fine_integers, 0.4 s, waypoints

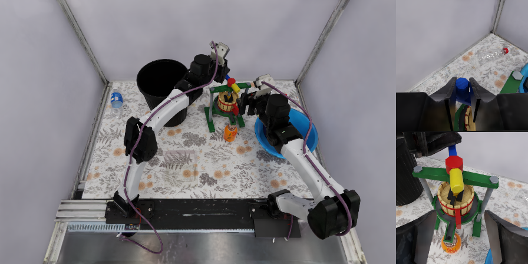R 370 -174 310, 92 35 -16, 35 -93 1, 69. L 521 -102 323, 75 -66 -11, -66 -75 -1, 18. Camera -177 8 961, 51 1 -86, 1 -100 -1
36957,-17403,31038,-21960,-4082,-18682,6874,52090,-10199,32328,19094,-7270,17166,1769

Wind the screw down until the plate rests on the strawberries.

36954,-17406,31040,-21959,-4082,-18683,6957,51552,-10455,32428,18865,-7422,16869,0
